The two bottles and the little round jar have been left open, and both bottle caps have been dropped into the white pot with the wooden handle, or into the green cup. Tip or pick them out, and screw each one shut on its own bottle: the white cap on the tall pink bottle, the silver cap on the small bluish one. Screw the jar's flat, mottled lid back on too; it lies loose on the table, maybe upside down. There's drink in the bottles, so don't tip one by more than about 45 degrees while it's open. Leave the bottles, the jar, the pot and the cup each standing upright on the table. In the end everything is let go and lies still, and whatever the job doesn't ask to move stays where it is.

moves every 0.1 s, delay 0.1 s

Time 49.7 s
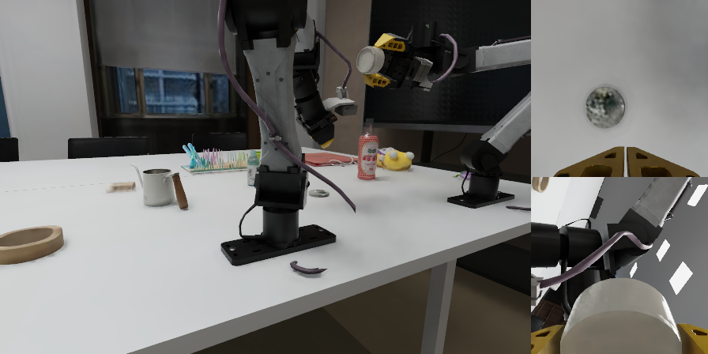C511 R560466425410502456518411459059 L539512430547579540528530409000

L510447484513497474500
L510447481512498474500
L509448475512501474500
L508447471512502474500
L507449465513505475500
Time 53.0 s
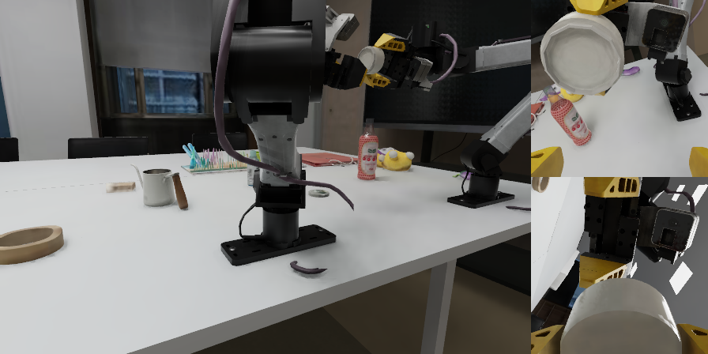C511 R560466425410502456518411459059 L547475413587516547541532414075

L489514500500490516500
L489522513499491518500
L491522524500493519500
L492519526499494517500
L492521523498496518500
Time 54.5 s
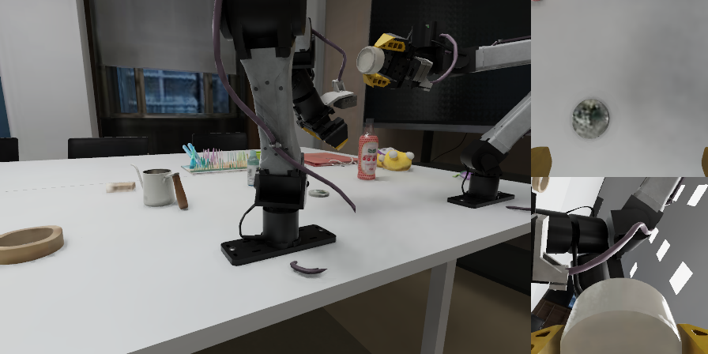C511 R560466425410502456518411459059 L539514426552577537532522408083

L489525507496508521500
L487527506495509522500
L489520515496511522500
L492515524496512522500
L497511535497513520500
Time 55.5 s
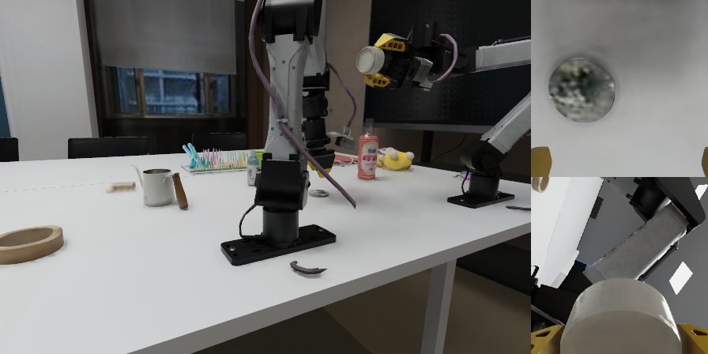C511 R560466425410502456518411459059 L536537441512599504504504400083

L502506521500508508500
L502502519500507507500
L502499516501506505500
L503499514502506504500
L503499511502506503500
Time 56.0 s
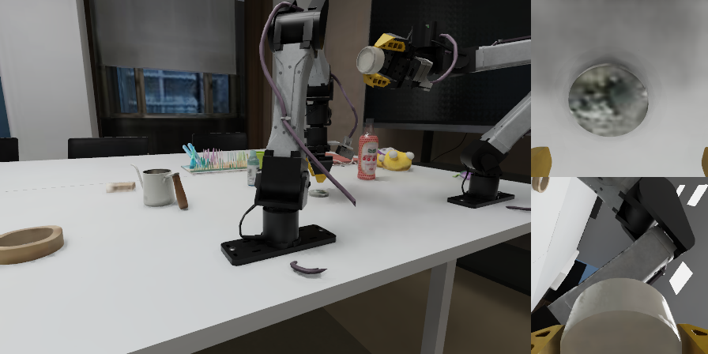C511 R560466425410502456518411459059 L536541446505600500499500400083

L503499511501506503500
L503499511501505503500
L503500512501505504500
L503499510501505503500
L503497508502504502500
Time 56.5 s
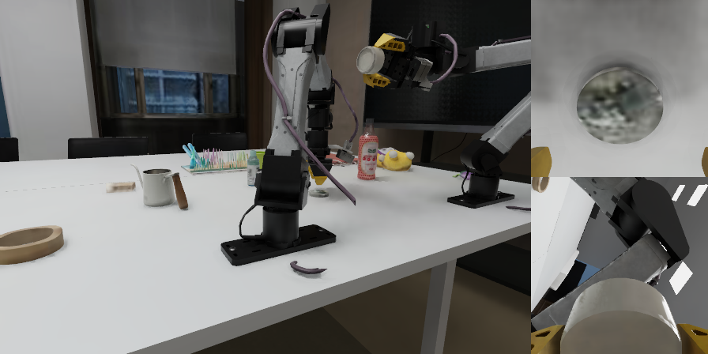C511 R560466425410502456518411459059 L537544448501600498496498400083

L502495507502504501500
L503493506503503501500
L503493506503503501500
L503494506502503501500
L503494506502503501500
L503494506502503501500
L502494505503503501500
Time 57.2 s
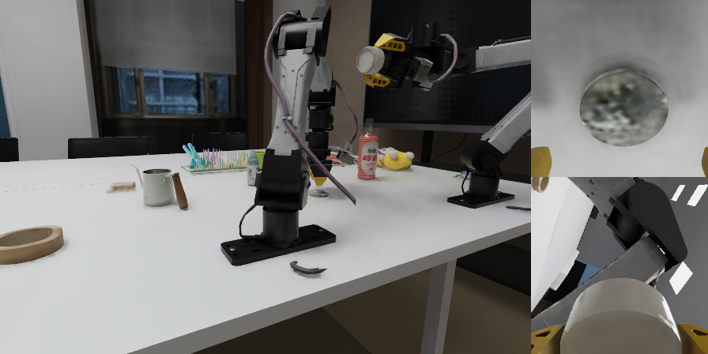C511 R560466425410502456518411459059 L537544449500600497496497400083

L502494505503503500500
L503494505502503500500
L502494504502503500500
L503494504502503500500
L503494504502503500500
L502494504502503500500
L503494505502503500500
L504503503502503500500
L505510502503503500500
L505515499502503501500
L503517495
L502514496
L501512498
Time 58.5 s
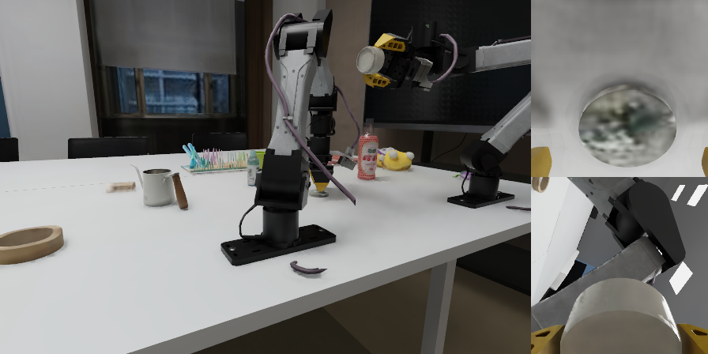C511 R560466425410502456518411459059 L538549449501600499494499400083

L500510499
L500510499
L500510498
L500511498
L500508499
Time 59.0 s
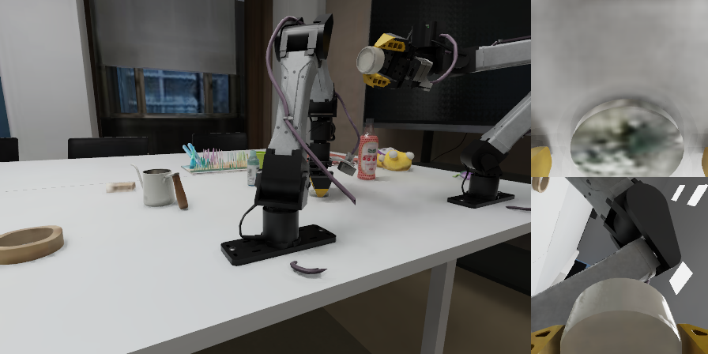C511 R560466425410502456518411459059 L538552449501600499494499400083

L500505499
L500503499
L500503499
L500503499
L500503499
L500503498
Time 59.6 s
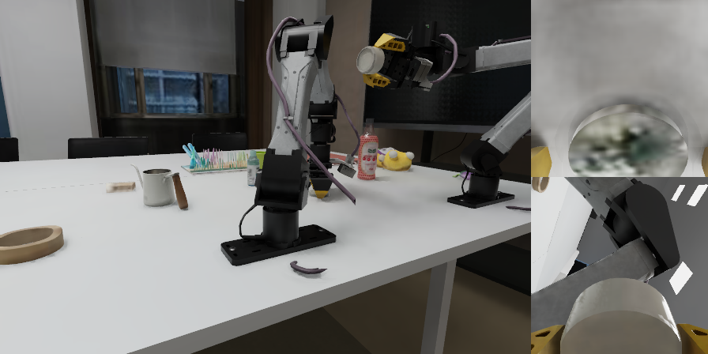C511 R560466425410502456518411459059 L538553449500600500493500400083

L500503498
L500503498
L500503498
L500502498
L500502498
L500502498
L500502498
L500502498
L500502498
L500503498499501500490
L500503498499501500490
L500502498499501500481
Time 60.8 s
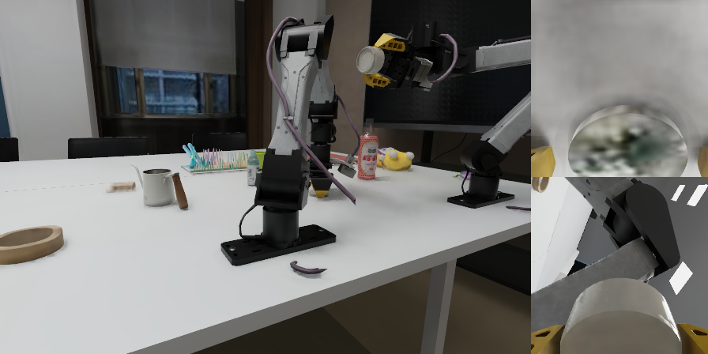C511 R560466425410502456518411459059 L538553449500600500493500400076

L500503499499500500481
L500502499499500500481
L500502499499500500481
L500502499499501500481
L500503499499501500490
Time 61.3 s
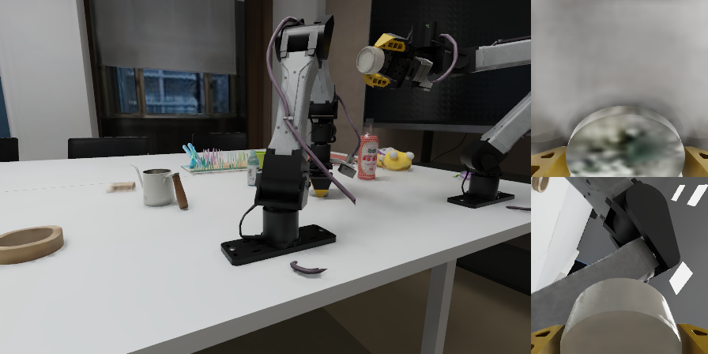C511 R560466425410502456518411459059 L538553449500600500493500400059

L500503499499500500490
L499496499499500500490
L500490499
L499475496501499499490
L499460494503498497490
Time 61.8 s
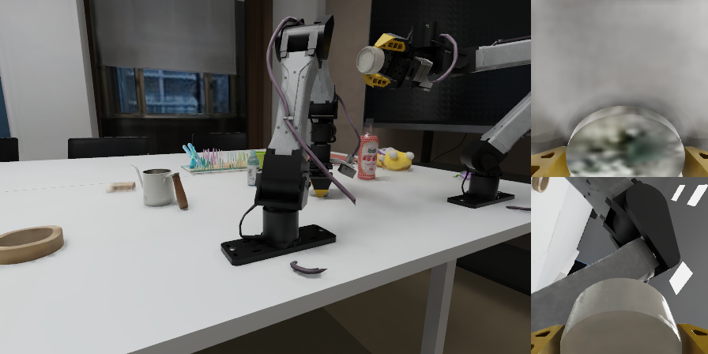C511 R560466425410502456518411459059 L538552447499600497493497400059

L499448485509495490490
L500439478515491483490
L498446468515489480490
L500458466513488480490
L498470471509489482490
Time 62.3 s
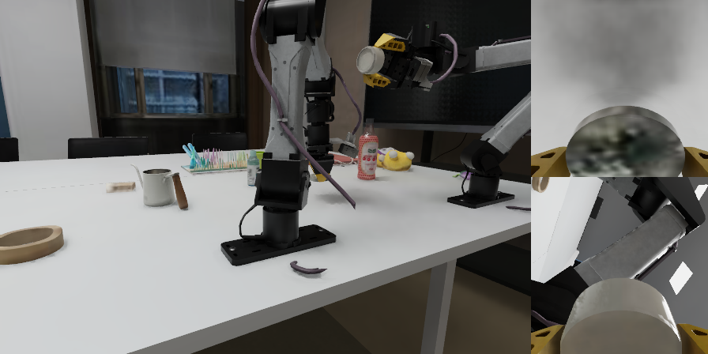C511 R560466425410502456518411459059 L536537437511599509498509400059

L500472473509489481490
L502470476512489478490
L507462484513489475490
L512455494513489474490
L515451499512490473490
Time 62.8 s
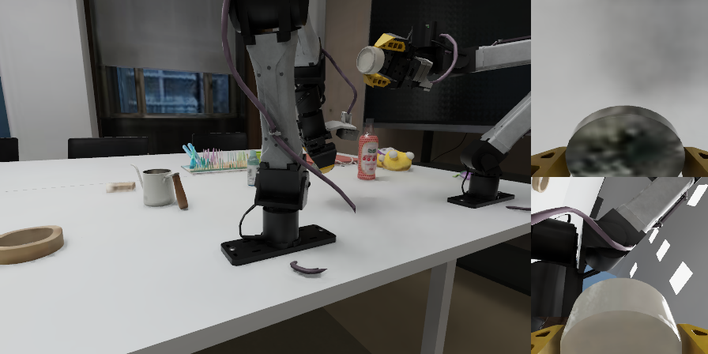C511 R560466425410502456518411459059 L537526427533590529515525404059

L514450497511492473490
L513448494511493473490
L513446491511495473490
L512445486511497472490
L510444483512498472490
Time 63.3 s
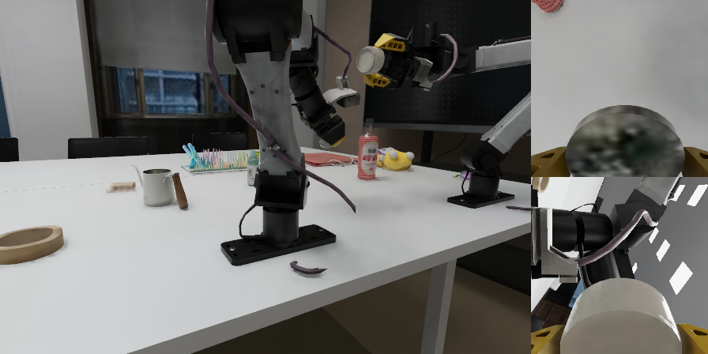C511 R560466425410502456518411459059 L541507426555569546532534411059

L510443477512500473490
L509443473512502473490
L508444467512505474490
L507445463511506475490
L509447469512509476490
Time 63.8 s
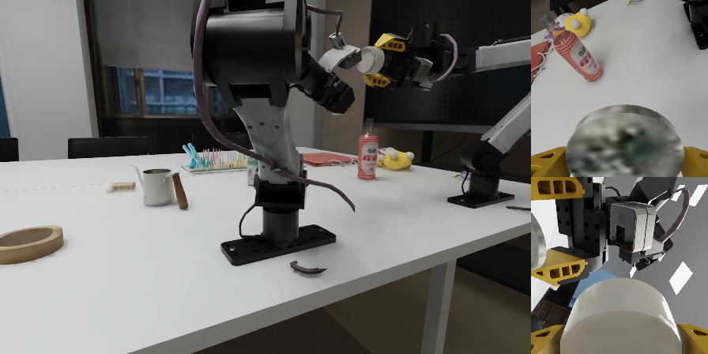C511 R560466425410502456518411459059 L543488418572540556542540418059

L511449476513511477490
L512456495512513480490
L513461508511515482490
L509474511505514487490
L506489507499512491490
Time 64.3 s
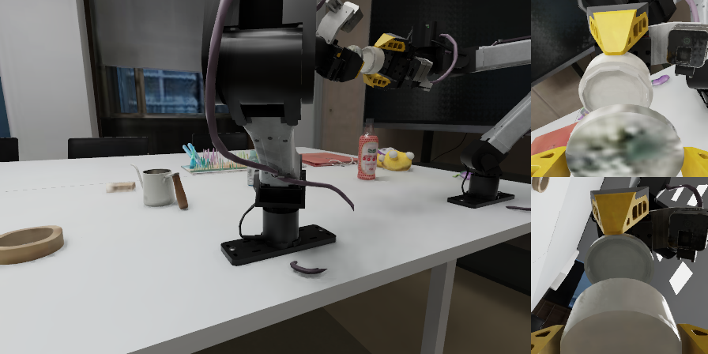C511 R560466425410502456518411459059 L548466418587503550542550424059

L503494499498508494490
L501495493499505496490
L499496493499502498490
L498496495
L497494495
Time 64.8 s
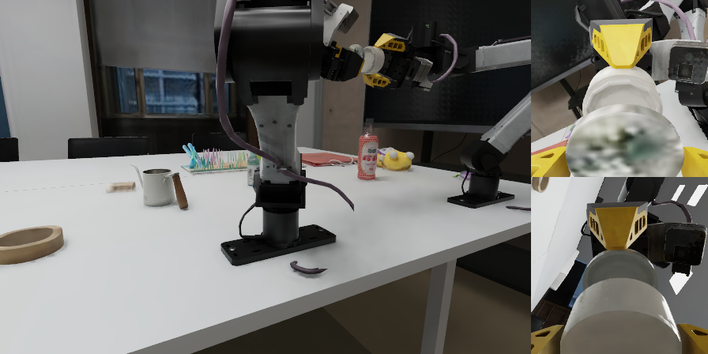C511 R560466425410502456518411459059 L549466419590500544539547421059

L497495496
L497494496
L497494496
L497494496
L497494496
L497494496
L498494496
L499495496
L499496497
L499497498
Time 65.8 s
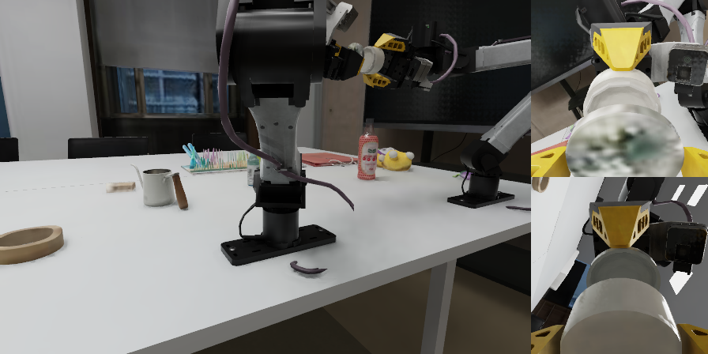C511 R560466425410502456518411459059 L549465419590499544539547421059

L499497498
L499497499
L499497499
L499497499
L499497499
L499497499
L500497498
L500497498
L500497499
L500497500
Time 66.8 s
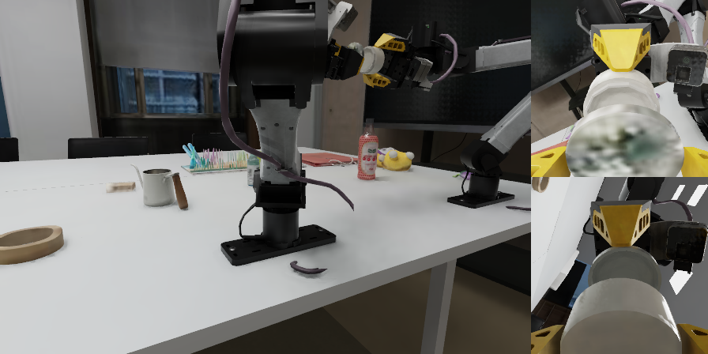C511 R560466425410502456518411459059 L549465418590499544539547421059

L500497500
L500498500
L505498504
L509499507
L510500510
L510500511
L508500509
L508499508
